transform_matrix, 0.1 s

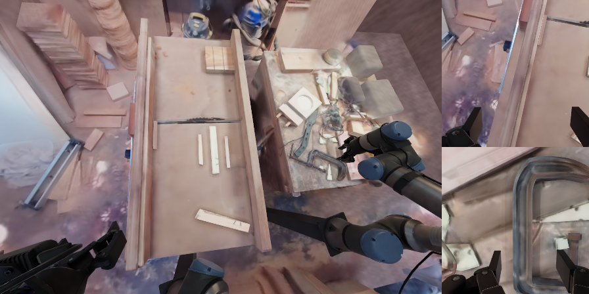R 372 -557 66, -8 -11 -99, -80 60 0, 58. L 371 462 427, 47 2 -88, 3 -100 -1, 88. Camera 386 237 839, 23 -21 -95, -28 -95 14
right matrix: -0.599 -0.796 -0.082 0.372 -0.789 0.605 -0.107 -0.557 0.135 0.000 -0.991 0.066; gripper: 0.058
left matrix: 0.881 0.034 0.471 0.371 0.026 -0.999 0.023 0.462 0.471 -0.008 -0.882 0.427; gripper: 0.088

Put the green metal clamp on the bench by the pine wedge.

right matrix: -0.599 -0.796 -0.086 0.373 -0.789 0.605 -0.109 -0.556 0.139 0.003 -0.990 0.135; gripper: 0.088
